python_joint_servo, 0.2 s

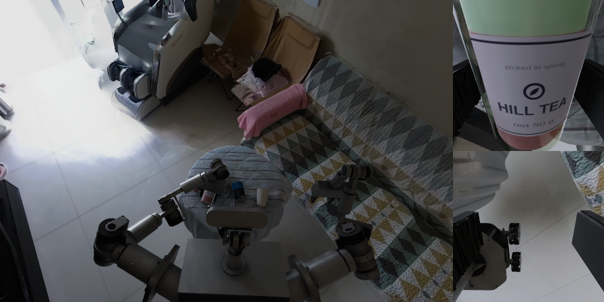R joints 147 -63 -57 -106 19 148 -1, 348 -441 175, 1 2 -100, 0 -100 -2, 72. L joints 4 100 -54 -44 -33 106 -44, 409 125 36, -13 15 -98, -26 -96 -12, 72. Camera -170 28 1333, 56 1 -83, 3 -100 2
right.servo_j([2.569, -1.093, -0.997, -1.850, 0.331, 2.587, -0.021])
right.gripper.move(0.072)
left.servo_j([0.069, 1.750, -0.942, -0.763, -0.584, 1.854, -0.769])
left.gripper.move(0.072)

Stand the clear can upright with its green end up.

right.gripper.move(0.071)
left.gripper.move(0.056)
